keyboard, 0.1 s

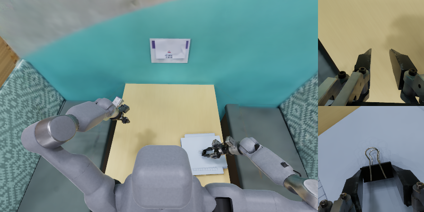R 285 1146 397, -63 76 15, 38 14 91, 41. L -223 1001 562, 22 94 28, 80 -1 -60, 25. Camera 1198, -2 83 56, 100 2 0

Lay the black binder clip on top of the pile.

R> f3 x11
